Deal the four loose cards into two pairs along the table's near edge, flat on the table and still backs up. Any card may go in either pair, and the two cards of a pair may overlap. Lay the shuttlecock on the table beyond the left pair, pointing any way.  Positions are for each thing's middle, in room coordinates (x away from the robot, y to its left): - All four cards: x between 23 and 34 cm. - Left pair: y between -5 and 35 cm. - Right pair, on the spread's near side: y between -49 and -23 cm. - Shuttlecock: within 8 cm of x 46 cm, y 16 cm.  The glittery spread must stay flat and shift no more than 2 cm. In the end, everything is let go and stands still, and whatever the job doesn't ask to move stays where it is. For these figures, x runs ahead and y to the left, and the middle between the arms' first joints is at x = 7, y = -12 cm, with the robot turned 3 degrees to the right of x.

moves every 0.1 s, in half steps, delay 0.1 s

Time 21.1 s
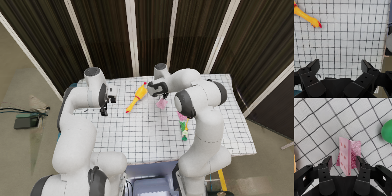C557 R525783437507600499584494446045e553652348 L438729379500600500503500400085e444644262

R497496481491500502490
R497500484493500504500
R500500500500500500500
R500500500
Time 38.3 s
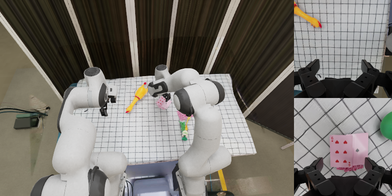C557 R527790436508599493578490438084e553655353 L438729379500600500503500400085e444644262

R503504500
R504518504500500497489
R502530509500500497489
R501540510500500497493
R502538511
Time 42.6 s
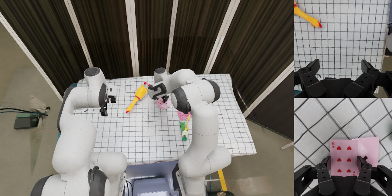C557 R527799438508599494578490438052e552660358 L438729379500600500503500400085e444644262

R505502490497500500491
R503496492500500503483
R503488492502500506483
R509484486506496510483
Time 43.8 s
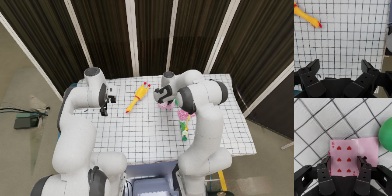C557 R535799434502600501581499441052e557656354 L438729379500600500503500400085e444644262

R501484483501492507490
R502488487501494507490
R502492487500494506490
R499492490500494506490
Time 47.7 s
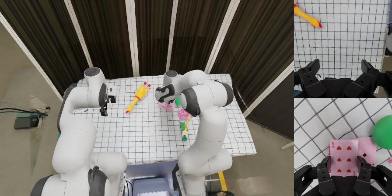C557 R535792433498600502583503445052e560652350 L438729379500600500503500400085e444644262

R487512549
R489528539
R490536531
R493538525
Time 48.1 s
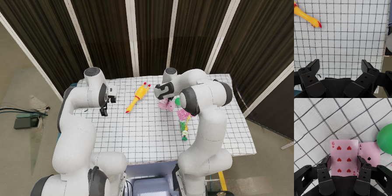C557 R534792437498600502583503445052e559653351 L438729379500600500503500400085e444644262

R493534522
R494530524
R494530524
R494526524
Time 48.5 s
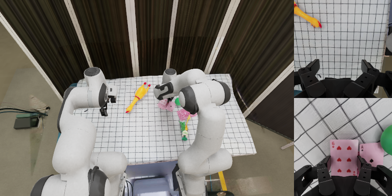C557 R533795437498600500583502445052e559655354 L438729379500600500503500400085e444644262

R494522524
R496518525
R496514525
R496514525
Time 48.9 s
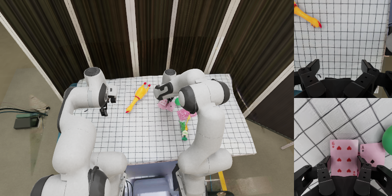C557 R533797437498600500583502445052e559656355 L438729379500600500503500400085e444644262

R496512522
R498512518
R496510517
R498508515
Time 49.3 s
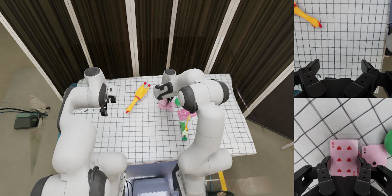C557 R533797438498600500583502445052e559656356 L438729379500600500503500400085e444644262

R498508515
R498508515
R498508515
R498508515
R499508514
R501506510
R502504506
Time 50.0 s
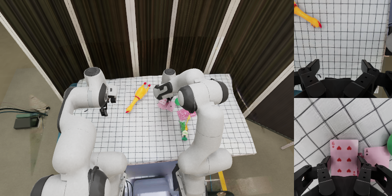C557 R533798439498600500584502445052e558657356 L438729379500600500503500400085e444644262

hold
hold
hold
hold
hold
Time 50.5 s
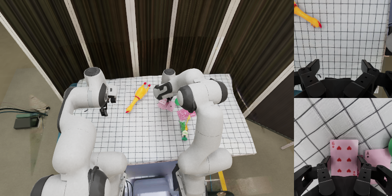C557 R533798440498600501584502445052e558658357 L438729379500600500503500400085e444644262

hold
R499500499
hold
R500502497500500500520
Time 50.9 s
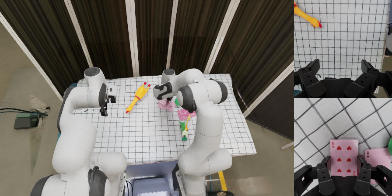C557 R533798440499600501583502445052e558658357 L438729379500600500503500400085e444644262

R500502497500500500520
R501484499500500500520
R501468499500500500511
R503446489500500500505
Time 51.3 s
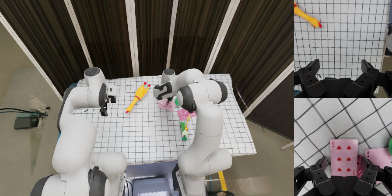C557 R533798440499600501583502445071e558658357 L438729379500600500503500400085e444644262

R507428478
R519426446499496501500
R527434419497494503500
R528450414496494504500
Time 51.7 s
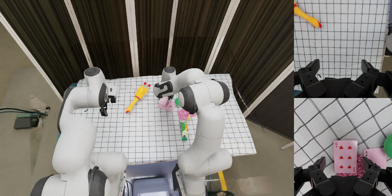C557 R533792441499600504583503445074e559654353 L438729379500600500503500400085e444644262

R535468413497492505500
R537480421498490507500
R537488430498490507500
R533492438500490506500
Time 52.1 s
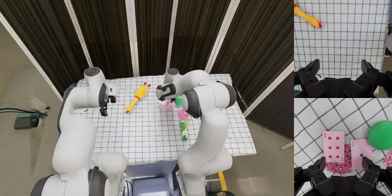C557 R537788433499600503584503446074e560649347 L438729379500600500503500400085e444644262

R523490453500492506500
R516492461500494506500
R513494467500494506500
R513498470500496506500
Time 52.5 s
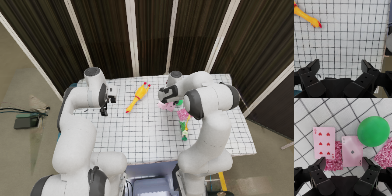C557 R541789427498600502585503448074e562647344 L438729379500600500503500400085e444644262

R516500470501496504500
R517500471501496504500
R517500471501496504500
R514496474500496506500
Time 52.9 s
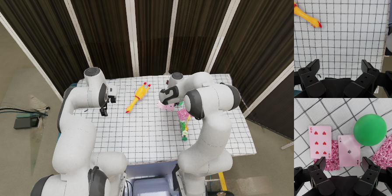C557 R542790426497600503585504448074e562647343 L438729379500600500503500400085e444644262

R510494478498496504500
R507490481498494504500
R504490483500494503500
R504490483500496503500
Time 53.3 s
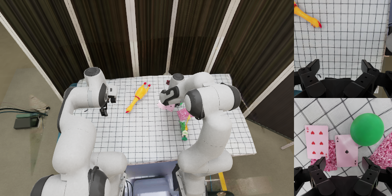C557 R544791425497600503585504448074e563647343 L438729379500600500503500400085e444644262

R504490483
R504490483
R504490483
R504490483
R502490485
R502492490
R500494494
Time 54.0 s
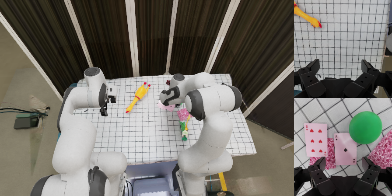C557 R544790423496600502586504449074e563646342 L438729379500600500503500400085e444644262

hold
hold
hold
hold
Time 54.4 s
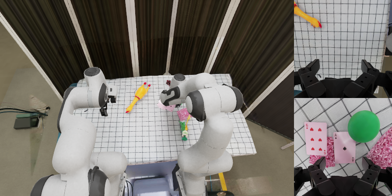C557 R544789423496600503586505449074e563646341 L438730379500600500503500400085e444644262

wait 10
R499520496
R496532490500498500500
R495538486
R497540487
R498536491
R499530496
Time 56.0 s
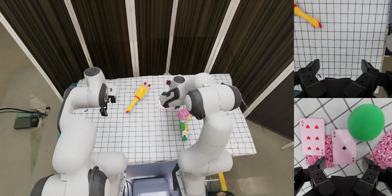C557 R543794421495600502586505449074e563647344 L438730379500600500503500400085e444644262

R499526499501496499500
R500520500
R501518501
R501518501
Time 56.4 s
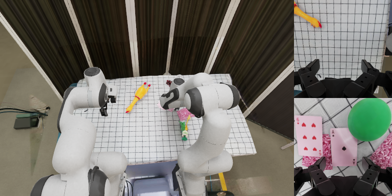C557 R543797421495600502586506450074e563649346 L438730379500600500503500400085e444644262

R503518503
R503514503
R503510503
R504506504
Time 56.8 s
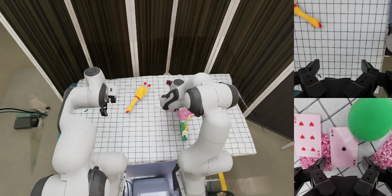C557 R543799420494600502586506450074e563650348 L438730379500600500503500400085e444644262

R504504504
R504502504
R501502504
hold
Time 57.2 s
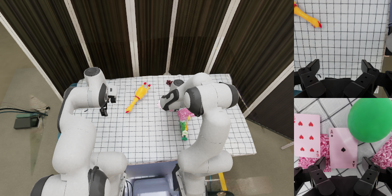C557 R543800420495600503587506451074e563650348 L438730379500600500503500400085e444644262

hold
hold
hold
hold
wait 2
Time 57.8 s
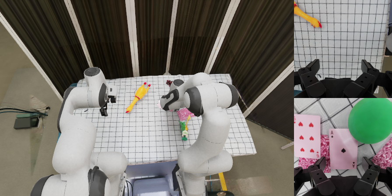C557 R543800421495600503587505452074e563650348 L438730379500600500503500400085e444644262

hold
hold
hold
hold
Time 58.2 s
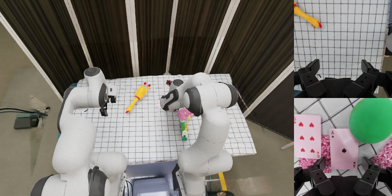C557 R543800421496600503587505451074e563650348 L438730379500600500503500400085e444644262

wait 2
R500502500
R500502500499500501494
R500502500499500501494
R500502500500500500489
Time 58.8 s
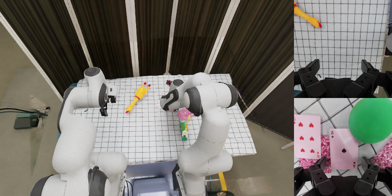C557 R543800421496600503587505451070e563650349 L438730379500600500503500400085e444644262

R501502499500500500493
R501500499500500500489
R500500500500500500494
hold
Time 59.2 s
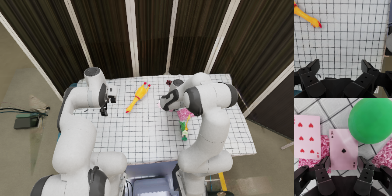C557 R543800421496600503587505450057e563650349 L438730379500600500503500400085e444644262

R499502496
R500502497
R500502497
R500502497
R500502497
R500502497
R500502497
R500502497
R500502497
R500502497
R500502497
R500502497
R500502497
R500502497
R500502497
R500502497
R500502497
R500502497
R500502497
R500502497
R500502497
R500502497
R500502497499500501494
R500502497499500501494
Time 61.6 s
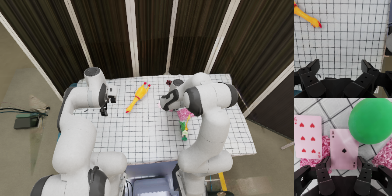C557 R543800421496600503587505450054e563650348 L438730379500600500503500400085e444644262

R499504499499500501490
R499504499499500501491
R495502494499500501483
R492500488499500501483
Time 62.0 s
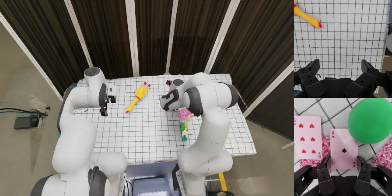C557 R544800421496600503587505450052e563650348 L438730379500600500503500400085e444644262

R487498479499500501483
R482496473
R482496473
R481494469
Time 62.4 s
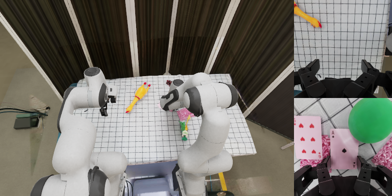C557 R543800421496600503587505451052e563650348 L438730379500600500503500400085e444644262

R481494466
R479492465
R478486463
R477482462
